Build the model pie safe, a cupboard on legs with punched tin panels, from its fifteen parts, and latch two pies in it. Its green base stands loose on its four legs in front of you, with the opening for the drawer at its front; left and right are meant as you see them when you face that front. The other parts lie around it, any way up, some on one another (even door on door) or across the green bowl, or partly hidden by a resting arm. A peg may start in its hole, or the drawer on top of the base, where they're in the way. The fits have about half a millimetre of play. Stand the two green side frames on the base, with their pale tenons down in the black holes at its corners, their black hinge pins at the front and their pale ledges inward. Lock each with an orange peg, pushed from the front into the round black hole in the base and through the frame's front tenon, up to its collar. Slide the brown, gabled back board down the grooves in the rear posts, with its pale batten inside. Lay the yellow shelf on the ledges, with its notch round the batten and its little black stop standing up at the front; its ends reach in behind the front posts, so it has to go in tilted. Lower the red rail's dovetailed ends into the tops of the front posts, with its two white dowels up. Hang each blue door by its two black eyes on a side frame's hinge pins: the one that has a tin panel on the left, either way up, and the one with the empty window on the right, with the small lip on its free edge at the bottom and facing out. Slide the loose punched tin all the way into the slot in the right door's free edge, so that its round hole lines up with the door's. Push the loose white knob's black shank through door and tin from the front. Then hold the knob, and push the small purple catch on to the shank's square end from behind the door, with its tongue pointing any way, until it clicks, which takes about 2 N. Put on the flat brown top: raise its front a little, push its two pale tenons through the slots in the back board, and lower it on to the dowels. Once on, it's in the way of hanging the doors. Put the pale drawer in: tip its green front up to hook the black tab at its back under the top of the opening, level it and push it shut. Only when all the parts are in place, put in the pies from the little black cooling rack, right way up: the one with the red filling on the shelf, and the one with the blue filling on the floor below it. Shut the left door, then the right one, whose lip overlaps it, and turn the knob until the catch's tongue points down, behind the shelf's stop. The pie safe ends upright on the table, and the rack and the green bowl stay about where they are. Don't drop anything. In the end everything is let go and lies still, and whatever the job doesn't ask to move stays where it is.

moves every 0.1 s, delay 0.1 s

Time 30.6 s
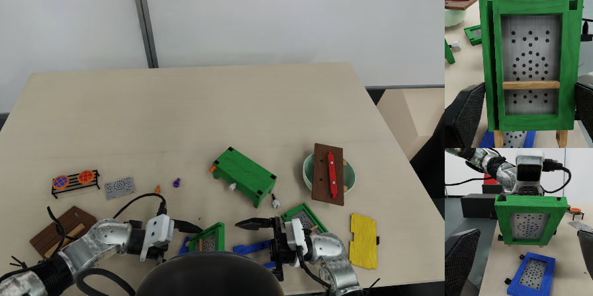C551 R509635301401487496496500600082e564634257 L495642302596527500500499400072e427613267

Re506494503 L511488499501499491490
Re506494503 L510489499500499491490
L510489499500499491490
L510489499500499491490
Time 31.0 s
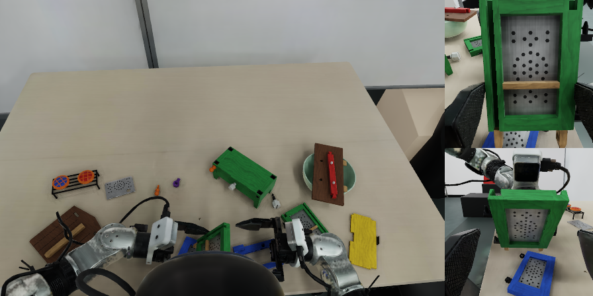C551 R510635301401488496496500600082e566633258 L498641301598520500501499400072e428615267

L507490501501499493490
L504491501501499495490
L502492502500500497490
L501493502
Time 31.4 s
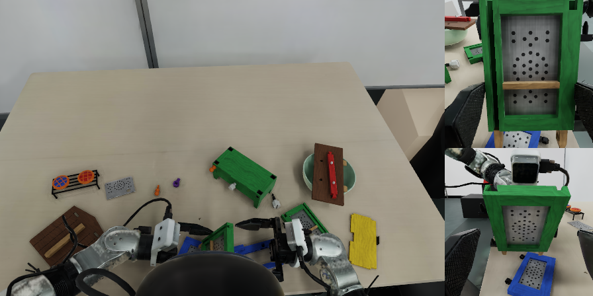C551 R509635301401487496496500600082e566633258 L500641301599515501501499400072e428617267

L501493501
L501492502501499497490
L502493501
L501495501
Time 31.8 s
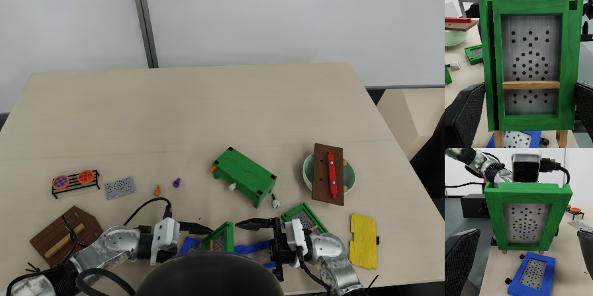C551 R509635301401487496496500600082e566633258 L500640301599514501501499400072e428617267

L500498501
hold
hold
hold
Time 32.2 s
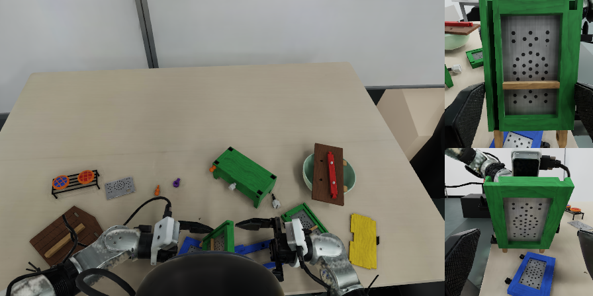C551 R509635301401487496496500600082e566633258 L500639301599513501502499400072e428617267

hold
R493500500
R487499500
R484499499
R488501498
R490501498
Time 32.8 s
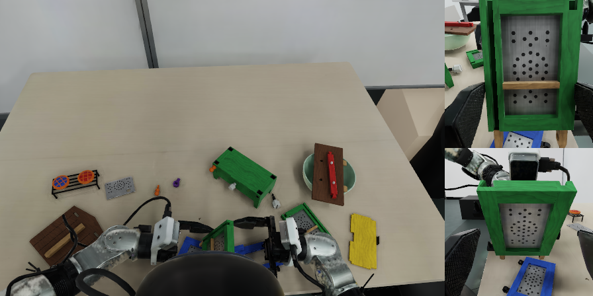C551 R506634302401487497497500600082e565633259 L500639301599513502502499400072e428617267

R490501498
R489500498
R490500498
R490500498
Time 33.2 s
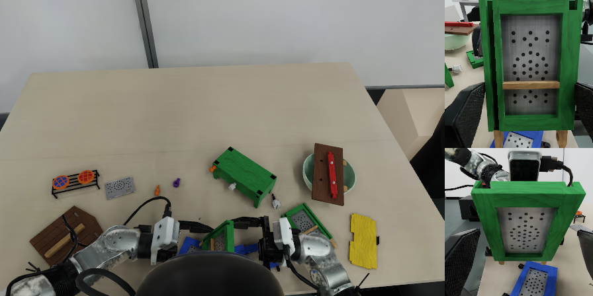C551 R503634301401487497497500600082e564634259 L500639301599513502502499400072e428617267

R490499498
R492500498
R495500498
R497501498501500500460
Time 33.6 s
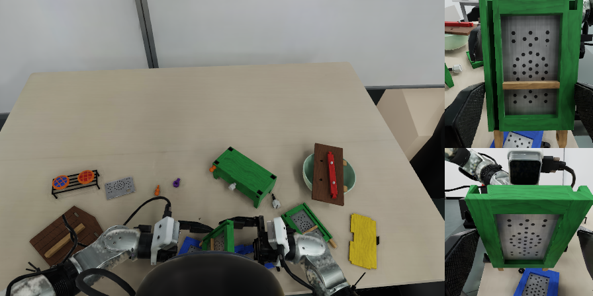C551 R501634301401487497497501600082e564634259 L500639301599513502502499400072e428617267

R498500498501500500460
R498500499501500500460
R499500499501500500460
R499501499501500500460
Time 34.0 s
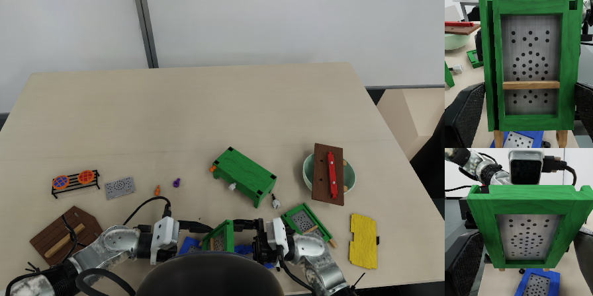C551 R501634301401487497497500600072e563635259 L500639301599513502502500400072e428617267

hold
hold
hold
hold
L501500500499500499514
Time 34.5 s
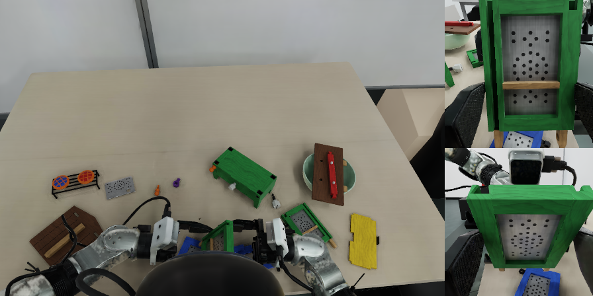C551 R501634301401487497497500600072e563635259 L500639301599513502502500400072e428617267

L501500500499500499511
L501500500499500500509
L499501500
hold
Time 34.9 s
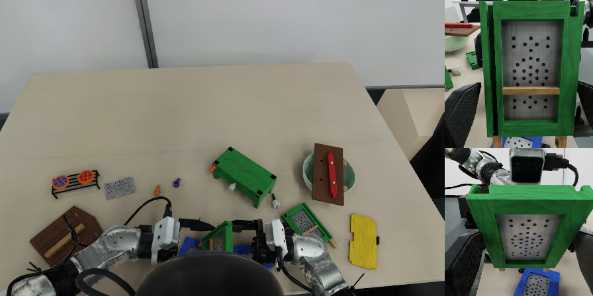C551 R500634301401488497497499600072e563635259 L500639301599512501501499400081e428617267

hold
hold
R505491508498506497490 L492499500
R510483515496512493490 L485499500501500501500
R515476522496515490490 L482498500
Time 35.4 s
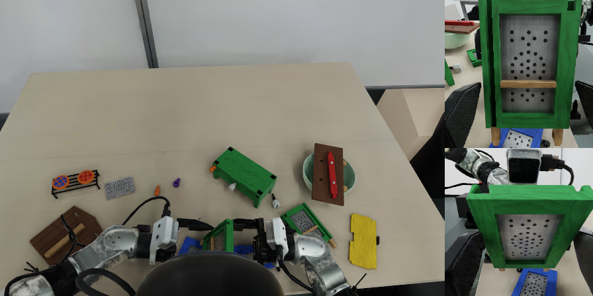C551 R501633302400490501501500600072e565633259 L499639302599514502502499400081e428616266

R517474527496516491490 L482498500501499500500
R513479522497511494490 L487498501
R515480524497511494490 L485497507500495499500
R518480528497512493490 L483496514500492498500
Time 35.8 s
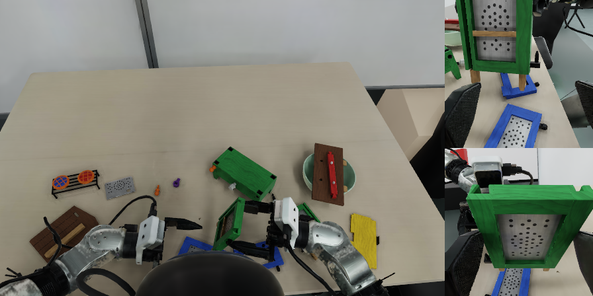C551 R506626310402502517517504598072e571627260 L493638302599514504504500400081e426614264

R518482526498512493490 L483497516500491498500
R519484527498512493490 L485496524501490498500
R521484530498513493490 L485496533501488498500
R521486529498512493490 L487496534500488498500
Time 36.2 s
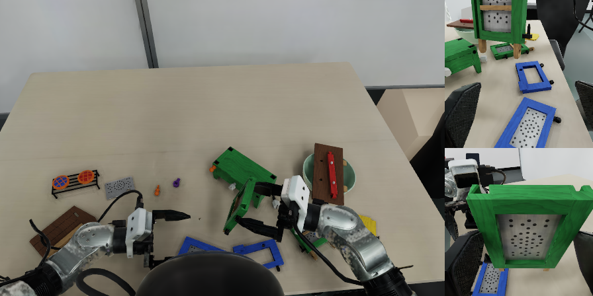C551 R511621319405511530530504595072e574621264 L488637308598512515515500401081e425613263

R522490530497513493490 L490496536500487498500
R524492531497514492490 L491496539500486498500
R524493531497513493490 L493496539500487498500
R524498530497513493490 L493496539500487498500
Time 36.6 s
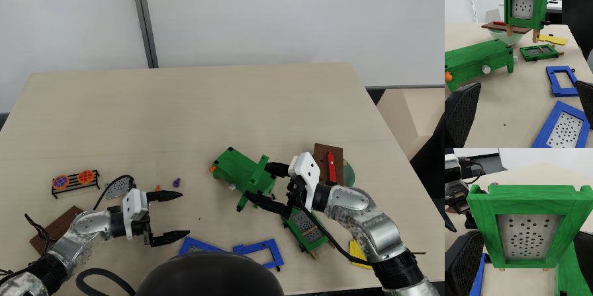C551 R518617329412521542543504590072e575615268 L484635321595509529529500404081e427615267

R523502529497513493490 L494497537500487499500
R523504528498513492490 L494497533500488499500
R518502520499510494490 L495498523500491499500e507507505
R515505516500508495490 L497499512501495499500e504506501
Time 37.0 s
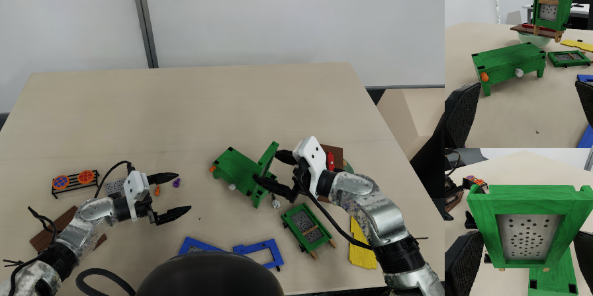C551 R523618338419528551554504584072e574613272 L483634333590507542542499409081e430617271

R513507513500506496490 L498500505
R512507513501506496490 L499501501
R510504511502505497490
R508502510502504497490
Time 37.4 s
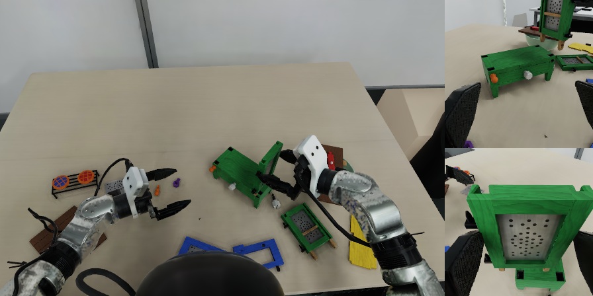C551 R526622341423533555559504581072e573613273 L482634335589506545545499411081e431618271

R508501509502504497490
R508501509502504498490
R508500509502504498490
R508500509502503498490
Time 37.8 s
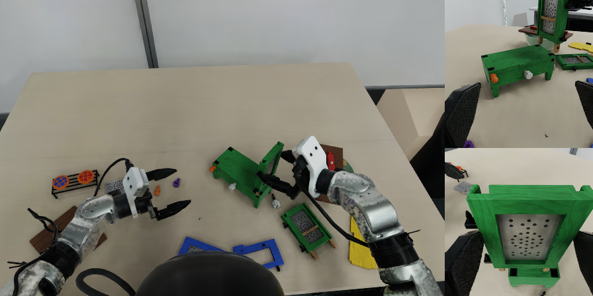C551 R527625343425535557561503579072e573613273 L482634335589507545545500411081e431618271

R507498507502503498490
R505495505502502499490
R504494504502502499490
R504494504
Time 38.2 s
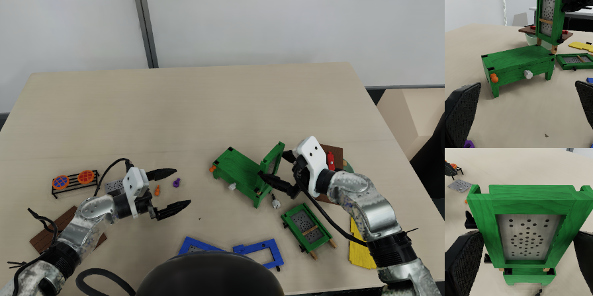C551 R528626344426536558562503578072e572613274 L482634335589507545545500411081e431618271

R504494504503501499490
R503495503
R503496503
R502497501
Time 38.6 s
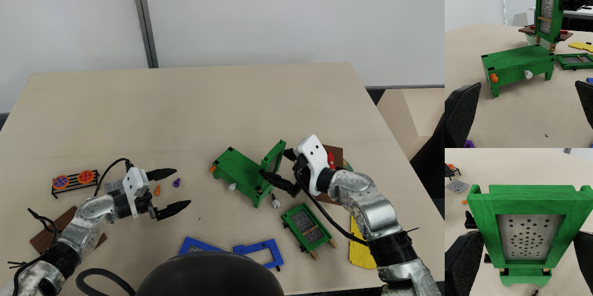C551 R528625345427535559563501578072e572613274 L482634335589507545545500411081e431618271

R501498501
hold
hold
hold
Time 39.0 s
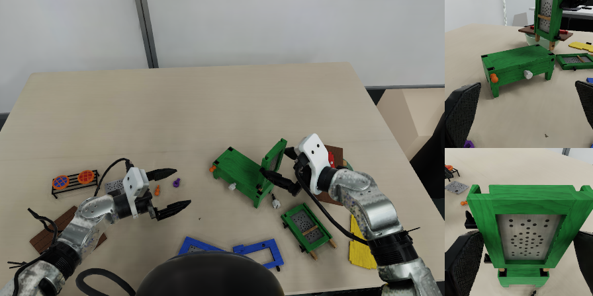C551 R529624345427535559563500577072e572613274 L482634335589507545545500411081e431618271

hold
R501504500
R501506500
R500507499
R499509499
R499509499
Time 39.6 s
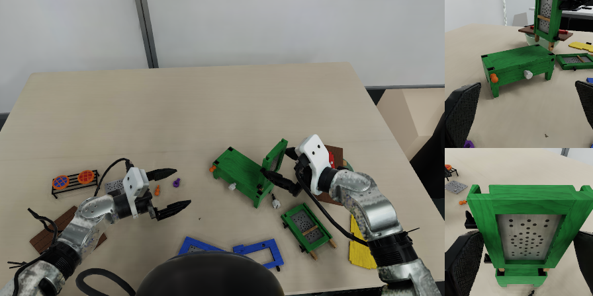C551 R529625345428534560564499577072e572614274 L482634335589507545545500411081e431618271

R499508499
R499508499
R499508499
R499509499
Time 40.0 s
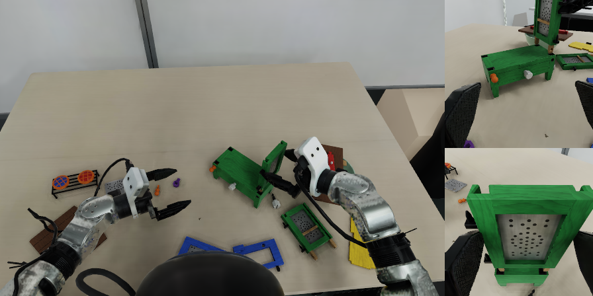C551 R529626345428534560564499577072e572614273 L482634335589507545545500411081e431618271

R499511499
R499514499
R500515498
R500518497496500499490
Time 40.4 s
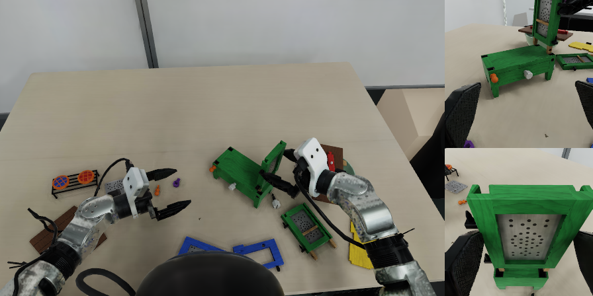C551 R529627345426532560563498578072e572615273 L482634335589507545545500411081e431618271

R500500500500500500490
hold
hold
hold
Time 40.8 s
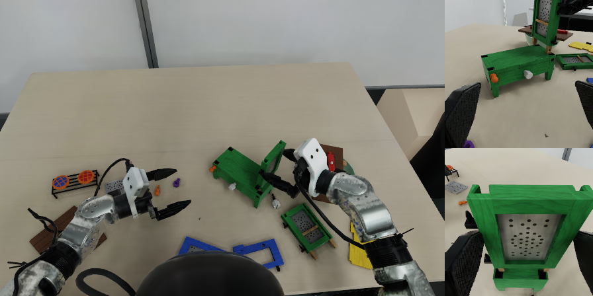C551 R528627346426531560562498578072e572615273 L482634335589507545545500411081e431618271

hold
hold
R500499499
R500497499
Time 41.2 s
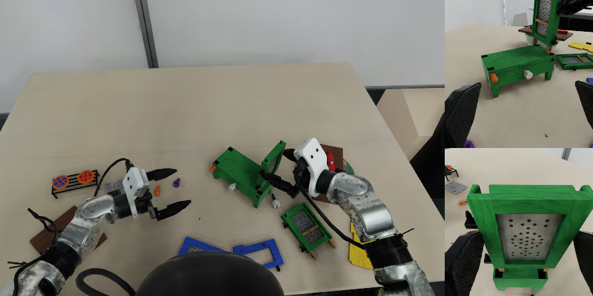C551 R529627346426531560563498578072e572615273 L482634335589507545545500411081e431618271

R500495500
R499493500
R498493500
R498495500
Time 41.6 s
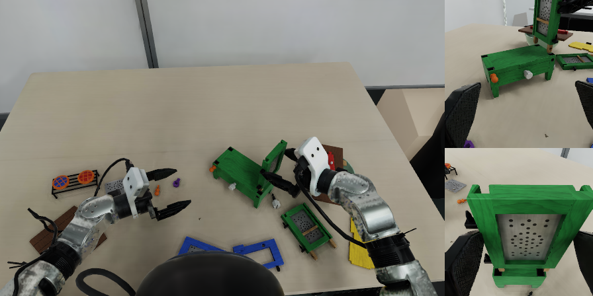C551 R529626345427533560563497578072e572615273 L482634335589507545545500411081e431618271

R498496500
R498496500
R498497500
R498496500
R499497500
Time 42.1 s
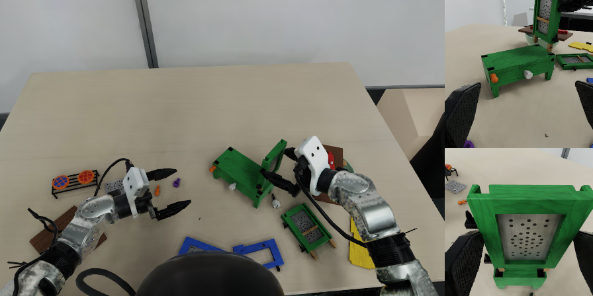C551 R529625345427533560563498578072e572614273 L482634335589507545545500411081e431618271

R499498500
hold
hold
R500501498498500500490
R500502497496501500490
